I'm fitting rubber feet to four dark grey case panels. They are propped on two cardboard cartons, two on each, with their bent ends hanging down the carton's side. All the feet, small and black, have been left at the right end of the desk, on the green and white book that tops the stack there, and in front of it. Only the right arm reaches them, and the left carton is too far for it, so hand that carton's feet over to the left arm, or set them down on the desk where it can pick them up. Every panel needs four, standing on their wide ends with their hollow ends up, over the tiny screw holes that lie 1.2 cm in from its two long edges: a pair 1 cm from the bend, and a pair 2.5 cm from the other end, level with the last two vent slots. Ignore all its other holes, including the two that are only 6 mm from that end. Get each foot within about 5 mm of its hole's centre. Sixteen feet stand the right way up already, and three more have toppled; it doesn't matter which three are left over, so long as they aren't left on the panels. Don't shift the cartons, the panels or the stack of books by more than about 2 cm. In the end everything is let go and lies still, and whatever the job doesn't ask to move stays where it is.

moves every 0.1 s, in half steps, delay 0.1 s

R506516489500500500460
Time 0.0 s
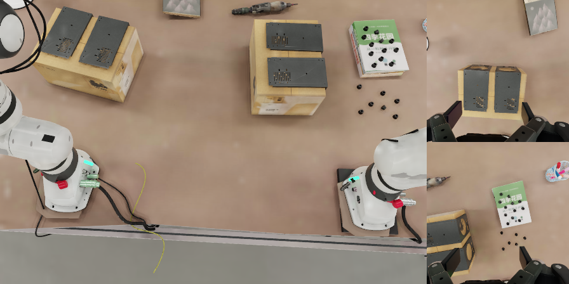C571 R645681451501600496599498485087e642635338 L402684465499600494597500477088e383635354

R510530478500500500460
R518550463500498500460
R527562448503498501460
R532570437504496500466
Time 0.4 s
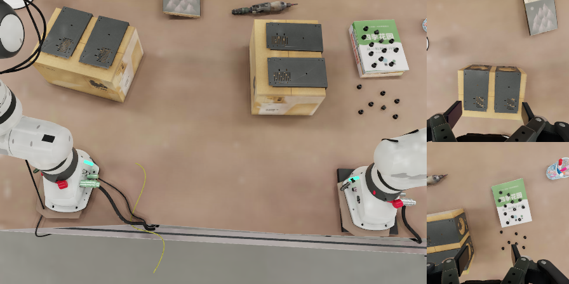C571 R646686449501600495599498484062e642635336 L402684465499600494597500477088e383635354

R533574428504496500475
R531572424504494500484
R531572424504494500494
R531574424506494499500
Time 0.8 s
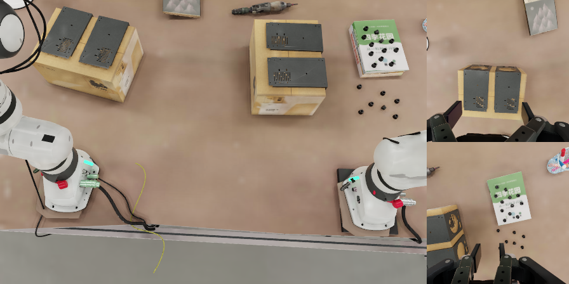C571 R650697442501600494599498485031e642633327 L402684465499600494597500477088e383635354

R530572427506494499500
R530574427506494499500
R533574428506494499500
R534570429505496497500
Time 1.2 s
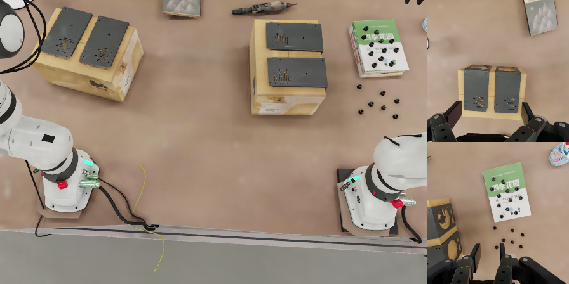C571 R653708433500600495599499486032e642631319 L402684465499600494597500477088e383635354

R534570429505496497500
R534570431505494497500
R533570434505494497500
R533570434505494497500
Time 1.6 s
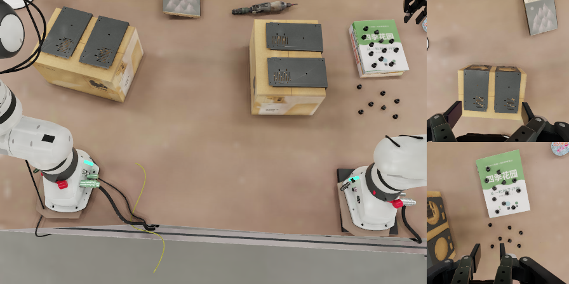C571 R657720425500600495599500487032e642631312 L402684465499600494597500477088e383635354

R533570434507494497500
R532568435507494497500
R532568435507494497500
R532568435506494499500
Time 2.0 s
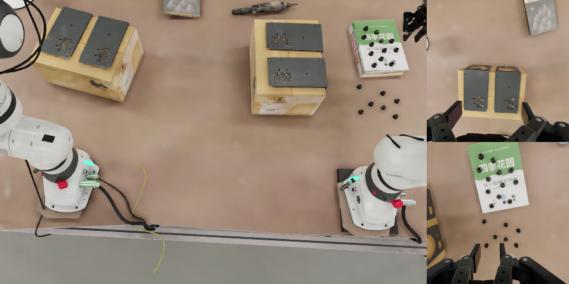C571 R661732417500600495599499488032e642631307 L402684465499600494597500477088e383635354

R532566437506494499500
R533568438505494497500
R533570438505494497500
R530568442505494497500
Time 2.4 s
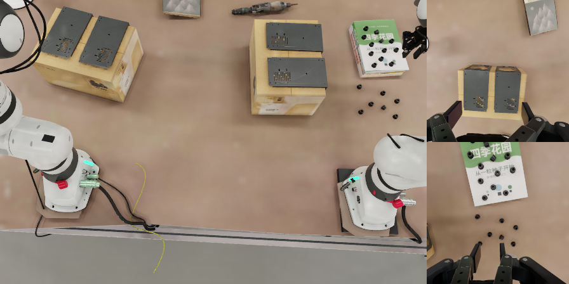C571 R665743408500600496599500489032e643632303 L402684465499600494597500477088e383635354

R530568442505494497500
R530568442507494497500
R531568444508494498500
R529568445506494499500
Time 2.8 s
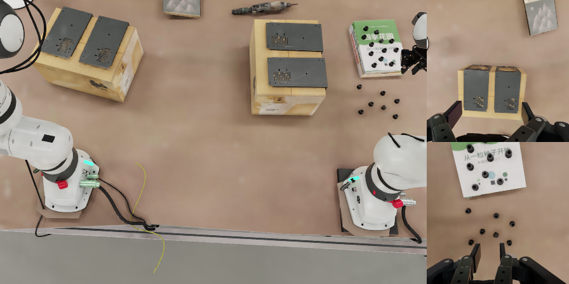C571 R669755401500600496600500490032e643632302 L402684465499600494597500477088e383635354

R529570445506494499500
R529568447505494497500
R529574449505494497500
R530578451504494498500
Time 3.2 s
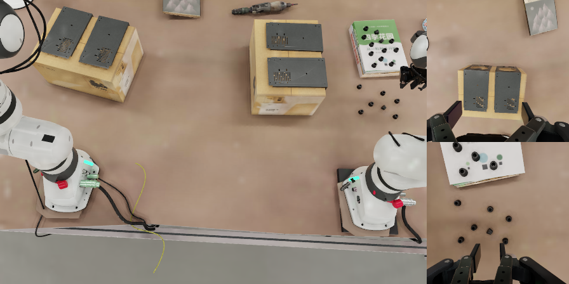C571 R672766393500600498600500491032e644632302 L402684465499600494597500477088e383635354

R531578453504494498500
R531578457502494499500
R528572465502494499500
R525560473501494497500
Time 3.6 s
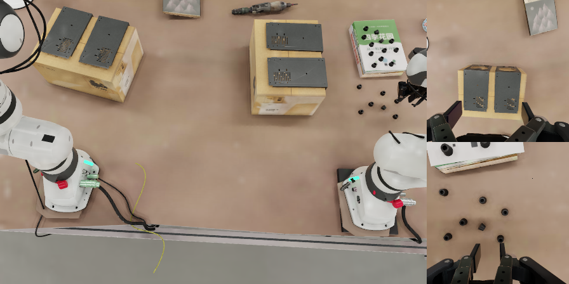C571 R675777386499600499600501493032e645632306 L402684465499600494597500477088e383635354

R521552479501494497500
R519544484501494497500
R518538487502494499500
R517530490502494499500
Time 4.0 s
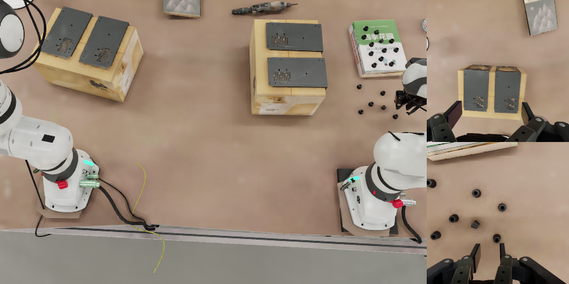C571 R677785382500600499600500494032e647631313 L402684465499600494597500477088e383635354

R515524493
R511522495
R508520498
R508518498
